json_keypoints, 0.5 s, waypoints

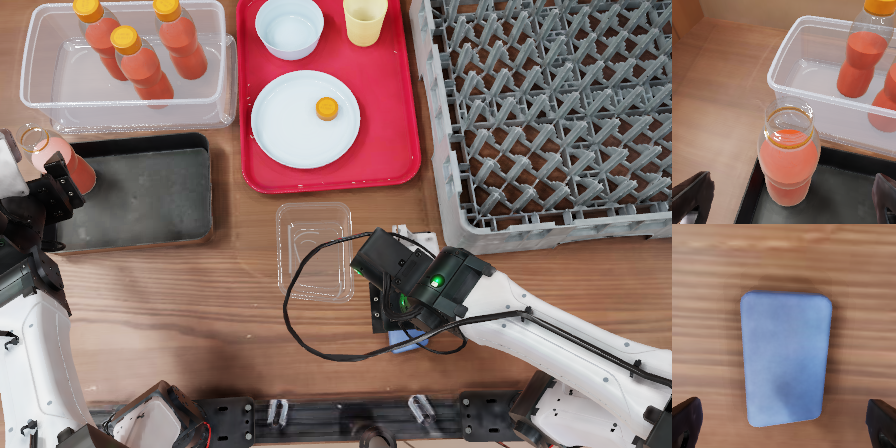R 152 -83 80, 10 0 -99, 4 -100 0, 79. L 331 426 200, 84 24 -48, 28 -96 1, 80. Camera 24 31 890, 30 -1 -95, -3 -100 0
{"right": {"points": [140.2, -82.7, 199.6, 150.3, -33.1, 80.0, 154.3, -132.2, 80.3]}, "left": {"points": [229.9, 397.1, 258.4, 344.9, 378.3, 200.8, 316.9, 474.2, 200.2]}}

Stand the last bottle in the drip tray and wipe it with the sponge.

{"right": {"points": [138.6, -83.7, 155.5, 147.8, -33.4, 36.0, 153.5, -133.5, 36.3]}, "left": {"points": [255.9, 404.5, 209.0, 376.3, 389.1, 162.6, 346.3, 484.5, 160.7]}}
